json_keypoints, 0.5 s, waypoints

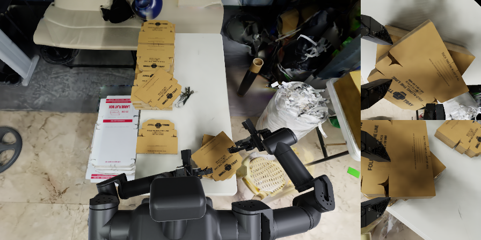R 387 -318 99, 5 51 -86, 61 -70 -38, 71. L 247 -153 100, 27 -54 -79, 2 -82 57, 71. Camera 60 -12 1241, 39 0 -92, 2 -100 1
{"right": {"points": [380.9, -378.5, 202.3, 359.0, -285.7, 116.3, 414.5, -349.6, 81.8]}, "left": {"points": [214.6, -88.1, 195.4, 248.0, -190.8, 126.0, 246.3, -116.1, 74.2]}}

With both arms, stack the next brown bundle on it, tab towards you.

{"right": {"points": [367.6, -357.2, 196.0, 342.2, -260.9, 115.4, 396.6, -321.0, 76.6]}, "left": {"points": [224.1, -98.4, 199.9, 258.0, -202.6, 133.4, 257.2, -130.1, 80.2]}}
